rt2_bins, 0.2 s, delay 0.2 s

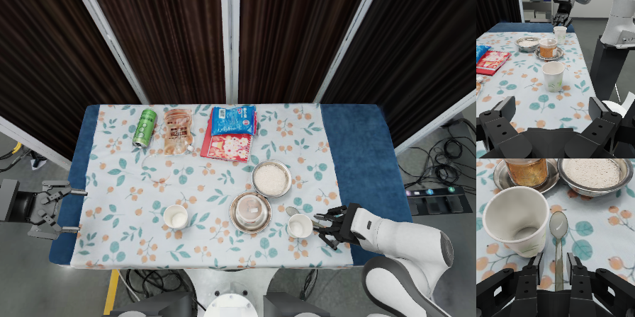R 320 -297 47, 28 58 -76, 90 -44 0, 28. L 322 368 180, 2 -90 -43, -100 -2 0, 85. Camera 185 -35 882, 39 -1 -92, 1 -100 2

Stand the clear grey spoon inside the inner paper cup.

0 128 128 125 128 128 128 171 128 128 128 128 128 128 1
